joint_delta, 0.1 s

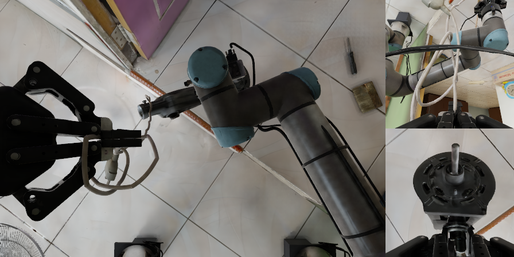R joints 113 -62 79 -110 -95 276, 593 64 347, 10 -6 -99, -95 -30 -7, 28. L joints 84 -92 56 -67 -147 75, 421 173 871, 4 -84 -53, 100 5 0, 4. Camera 412 106 1130, 8 1 -100, 1 -100 -1

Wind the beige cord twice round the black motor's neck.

R459592353550501524472 L403348767377491493496
